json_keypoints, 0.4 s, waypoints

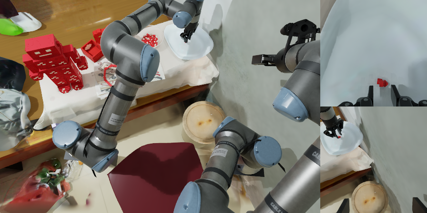R 261 -322 435, 50 0 -87, 0 -100 -1, 88. L 667 -85 40, 0 0 -100, 78 -62 0, 29. Camera -172 25 1039, 37 1 -93, 8 -100 2
{"right": {"points": [201.6, -322.7, 538.7, 261.4, -268.4, 434.9, 261.1, -375.9, 434.2]}, "left": {"points": [666.3, -85.0, 159.6, 685.5, -99.9, 39.6, 647.5, -69.7, 39.6]}}

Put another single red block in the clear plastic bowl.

{"left": {"points": [665.9, -85.0, 157.9, 679.3, -95.1, 37.9, 653.1, -74.7, 37.9]}}
